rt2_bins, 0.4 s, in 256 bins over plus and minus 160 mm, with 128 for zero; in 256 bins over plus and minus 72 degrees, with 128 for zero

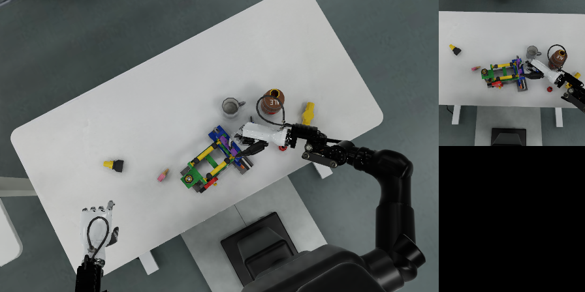R 423 -44 132, -20 97 9, 98 20 0, 22, tips -67 135 178, -67 173 195, -65 125 143, -84 131 131, -103 137 120. L 417 345 254, 4 -38 -93, 92 -35 18, 61, tips 38 100 195, 39 191 208, 45 124 155, 66 127 146, 87 134 139. Camera 343 54 1395, 9 -5 -99, -48 -88 0

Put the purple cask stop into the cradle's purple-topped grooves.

0 128 128 125 128 128 128 255 128 128 128 128 128 128 128 128 128 128 128 128 128 128 128 128 128 128 128 128 128 73 128 128 128 128 128 128 128 128 128 128 128 128 128 128 128
